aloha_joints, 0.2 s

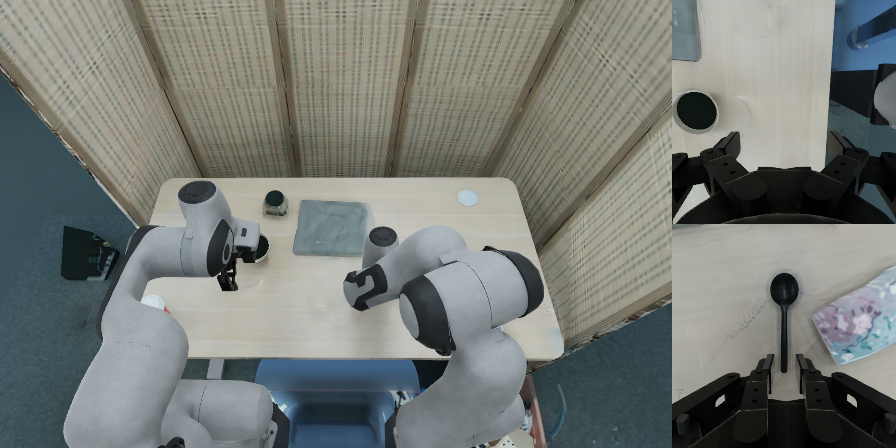R joints 16 10 3 -152 -1 162 -17, 395 -111 51, -1 0 -100, -13 -99 0, 21. L joints 0 -40 1 -154 1 113 45, 326 258 309, -2 0 -100, -100 -2 2, 85. Camera -108 -18 1211, 54 2 -84, 3 -100 -1
[0.008, -0.704, 0.015, -2.689, 0.012, 1.969, 0.779, 1.00, 0.275, 0.174, 0.061, -2.652, -0.024, 2.820, -0.298, 0.25]

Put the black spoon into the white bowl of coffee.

[0.008, -0.704, 0.015, -2.689, 0.012, 1.969, 0.779, 1.00, 0.277, 0.210, 0.057, -2.645, -0.037, 2.850, -0.287, 0.25]
